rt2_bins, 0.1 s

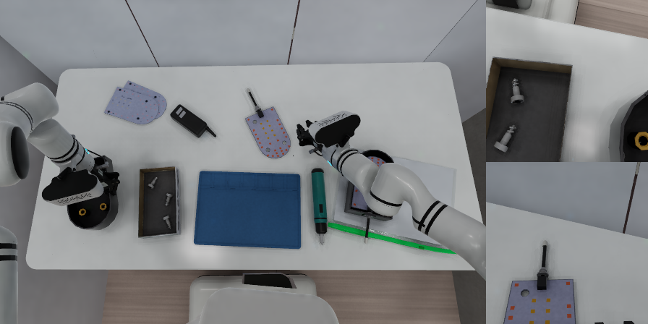R 488 -133 72, 67 32 -67, 43 -90 0, 20. L 303 356 87, -19 -6 -98, -28 96 0, 3. Camera 157 -2 852, 28 4 -96, 2 -100 -3

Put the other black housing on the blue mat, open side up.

0 128 128 128 128 128 128 172 128 116 129 129 127 139 255
